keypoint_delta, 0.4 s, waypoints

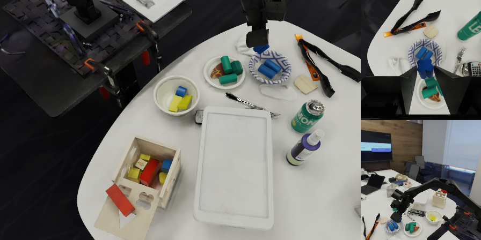R 267 693 668, 43 90 -10, -17 -2 -98, 35. Camera 845, 0 88 47, 100 0 0

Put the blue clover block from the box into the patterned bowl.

R510533495523488454499487471
